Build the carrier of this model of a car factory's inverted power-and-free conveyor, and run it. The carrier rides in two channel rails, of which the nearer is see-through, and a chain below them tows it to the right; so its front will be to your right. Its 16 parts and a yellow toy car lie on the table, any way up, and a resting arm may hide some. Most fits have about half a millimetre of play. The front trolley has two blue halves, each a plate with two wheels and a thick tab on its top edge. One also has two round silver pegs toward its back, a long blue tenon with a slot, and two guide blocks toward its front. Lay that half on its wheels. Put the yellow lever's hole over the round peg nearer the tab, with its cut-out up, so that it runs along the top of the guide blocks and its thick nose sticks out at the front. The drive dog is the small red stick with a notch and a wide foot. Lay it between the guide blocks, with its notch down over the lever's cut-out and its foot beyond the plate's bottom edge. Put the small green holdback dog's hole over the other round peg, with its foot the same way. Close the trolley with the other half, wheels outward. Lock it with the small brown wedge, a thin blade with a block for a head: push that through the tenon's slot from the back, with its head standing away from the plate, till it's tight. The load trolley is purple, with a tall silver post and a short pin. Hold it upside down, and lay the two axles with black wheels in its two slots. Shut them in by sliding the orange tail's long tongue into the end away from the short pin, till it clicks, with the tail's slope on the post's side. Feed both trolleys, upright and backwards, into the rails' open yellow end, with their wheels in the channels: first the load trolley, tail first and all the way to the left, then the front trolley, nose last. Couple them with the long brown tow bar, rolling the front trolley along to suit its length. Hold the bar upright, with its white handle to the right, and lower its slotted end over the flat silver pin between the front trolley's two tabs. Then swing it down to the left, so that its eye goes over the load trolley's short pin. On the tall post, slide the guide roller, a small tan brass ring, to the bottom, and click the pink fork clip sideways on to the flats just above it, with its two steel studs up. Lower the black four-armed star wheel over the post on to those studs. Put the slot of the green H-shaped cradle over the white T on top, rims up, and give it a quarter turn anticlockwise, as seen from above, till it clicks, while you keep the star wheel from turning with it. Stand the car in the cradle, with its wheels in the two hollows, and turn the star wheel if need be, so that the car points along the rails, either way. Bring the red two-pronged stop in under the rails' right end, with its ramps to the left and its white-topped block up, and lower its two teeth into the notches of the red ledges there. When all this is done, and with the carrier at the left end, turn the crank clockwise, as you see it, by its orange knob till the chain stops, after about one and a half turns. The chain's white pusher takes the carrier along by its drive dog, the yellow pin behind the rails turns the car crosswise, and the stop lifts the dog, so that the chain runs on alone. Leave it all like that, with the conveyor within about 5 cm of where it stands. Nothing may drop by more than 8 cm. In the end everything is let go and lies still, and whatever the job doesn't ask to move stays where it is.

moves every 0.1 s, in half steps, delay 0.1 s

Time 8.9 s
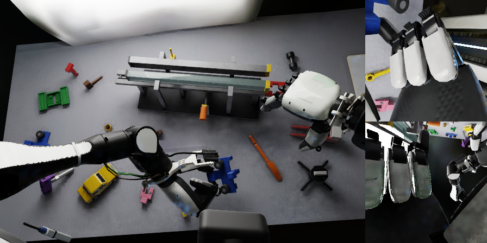C572 R537671300433558454563511423094 L495694276534587535525527407020

R488504517497492531460 L517484512485472476490
R489504514500494531460 L517484512485472476490
R487506513502496534462 L519486510484472477490
R486506511502498534473 L520486509484474477490
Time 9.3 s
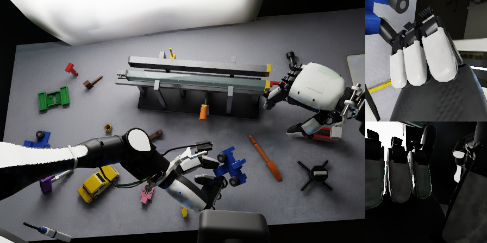C572 R535669304422541452560527425044 L499690278544583534546512412020

R486510509504500533486 L522486508484474477490
R485510507505504532495 L524484504483474475490
R485510504507504533500 L526480497481476474490
R484510503508506532500 L524482498481476474490
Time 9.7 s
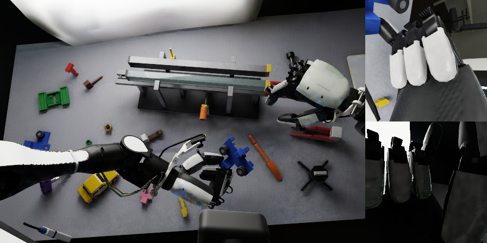C572 R532669308413524457550544425030 L503686280551578535562495422020

R485510504508508532500 L527482499481476474490
R487512497502504519500 L526484500481476474490
R492512494 L527482499481476474490
R496506495 L527482499481476474490
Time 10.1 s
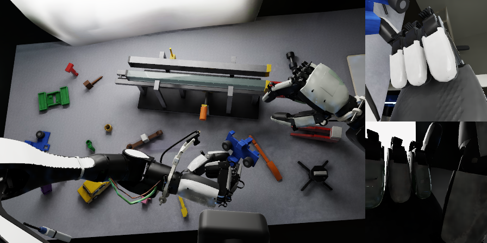C572 R530670308409513461540553425030 L508682282559571537573473437020

L528480500483476473490
L530482499482476471490
L529482497482476471490
L529482497482476471490
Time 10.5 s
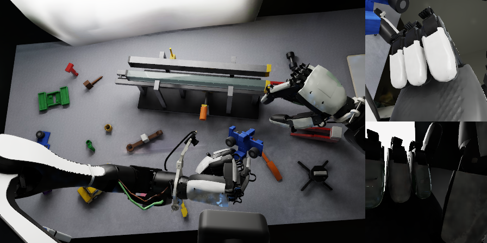C572 R530670308409513461540553425030 L512678284564564542576456452020

L529480497482476471490
L529482497481478474490
L527484496484482477490
L522488495488486482490
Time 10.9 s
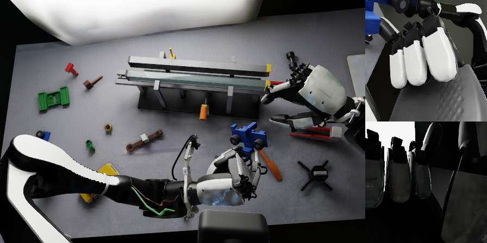C572 R530670308409513461540553425030 L516674285567558546573439469020

L517490496490488485490
L513490497493490488490
L513490497493492488490
L514490499496492488490
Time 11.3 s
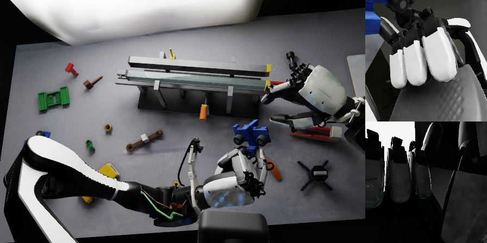C572 R530670308409513461540553425030 L518673285568555548570432479020

L514490499496492488490
L513490500495494491490
L507494499498496494490
L504496499
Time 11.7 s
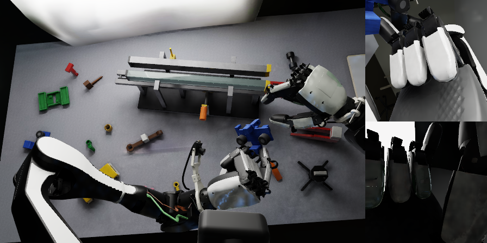C572 R530670308409513461540553425030 L520672285568553550568428483020

L503498497
hold
hold
R484496487
R472492479
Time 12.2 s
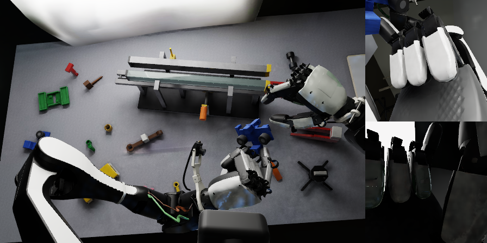C572 R530670308409515462540553425030 L520671285569552550567428484020

R466490471497498503500
R470490476
R480492485
R483492488
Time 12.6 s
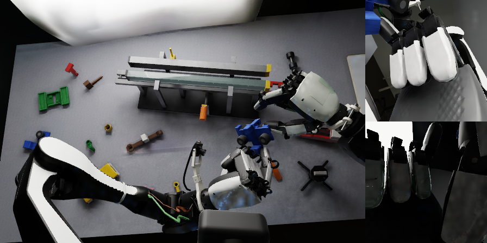C572 R525669303409514461540552425030 L520671285569552550567428484020

R484494490
R484494490
R487496490
R489496493
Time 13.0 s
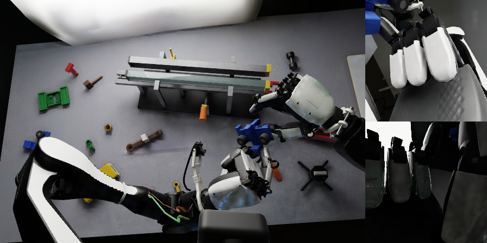C572 R523668302409514461541552425030 L520671285569552550567428484020

R489496493
R488496492
R489496493
R492496496498500501471
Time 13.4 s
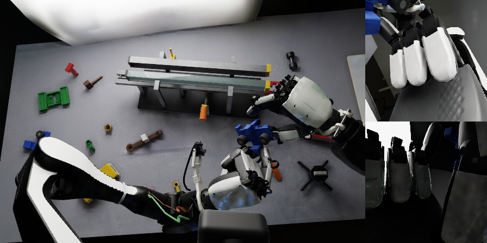C572 R521668301409514460541552425030 L520671285569552550567428484020

R496498498500500503471
R498498501500500503483
R498498501498500501491
R498496501498500501491
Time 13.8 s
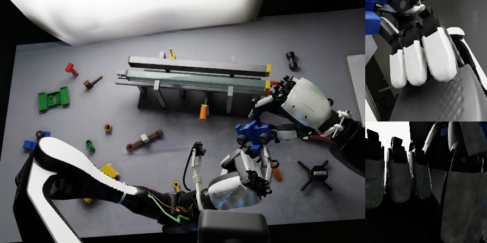C572 R521668300409514460541552425012 L520671285569552551567428483020

R500498500500500500491
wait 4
L500500500500500500516
L500500500500500500516
L500500500500500500513
L500500500500500500507
L501500502500500500506
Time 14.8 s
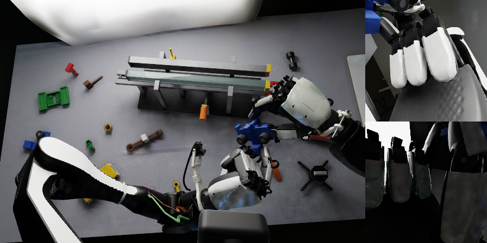C572 R521668300409513460540552425012 L520671285569552551567427483026

L500500500500500500505
L500500500500500500505
L491496489
L482492478
L476490471
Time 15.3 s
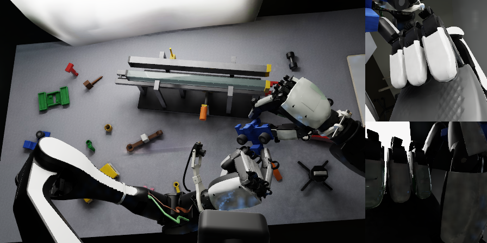C572 R521668300409514460540552425012 L519670283569552550566427483027

L477490475
L481490480
L485492484
L486494486
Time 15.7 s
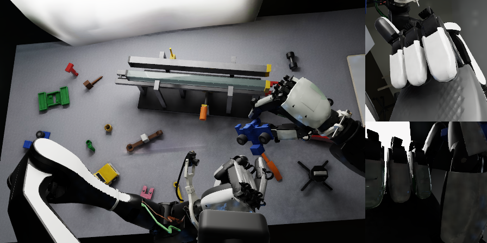C572 R521668300409514460540552425012 L516669278569552550566427483027

L487494487
L488494489
L488494489
L490494490
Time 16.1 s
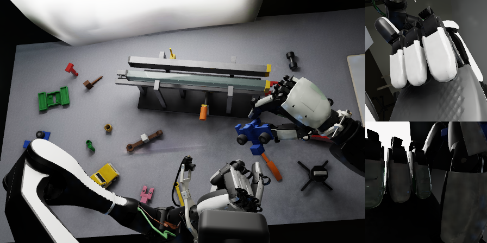C572 R521668300409514460540552425012 L514668276569552550566427483027

L492496494
L494498499
L496500501
hold
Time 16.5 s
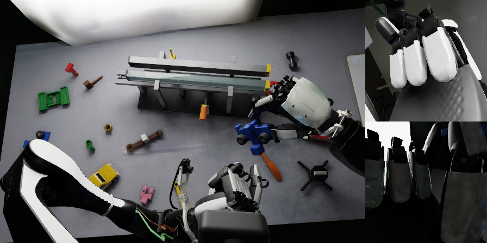C572 R521668300409514460540552425012 L513667275569552550567427483027

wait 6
L496486514494496502500
L493470529487490503500
L482458548485482504500
L473456556485480504500
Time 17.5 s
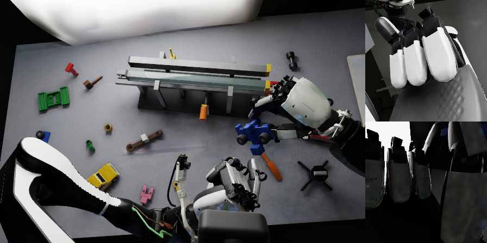C572 R521668300409514460540552425012 L511663280565557551569428493027

L467460558487480506500
L461464557488478507500
L457466555489476506500
L456468551489476506500
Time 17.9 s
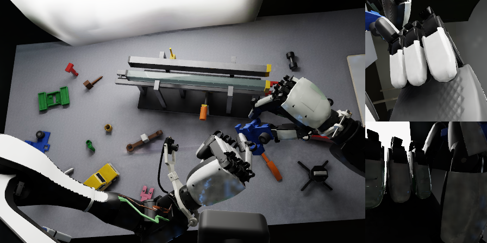C572 R521668300409514460540552425012 L504657291554564554572431510027

L452470549488476504506
L448472547490474503506
L450476543493476504506
L449478539488476502505
